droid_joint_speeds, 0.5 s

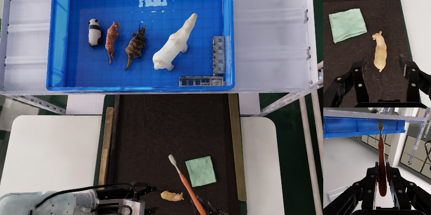R joints 13 -54 -58 72 30 -63 74, 338 -32 336, 77 63 10, -62 77 -14, 13. L joints -59 47 46 -63 76 72 5, 296 86 140, -1 -71 -70, -100 1 0, 54. Camera 446 8 895, 23 11 -97, 7 -99 -10

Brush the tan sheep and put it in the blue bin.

[0.00, 0.00, 0.00, 0.00, 0.00, 0.00, 0.00, 1.00, 0.02, 0.07, 0.00, 0.14, 0.01, -0.01, 0.11, 0.45]
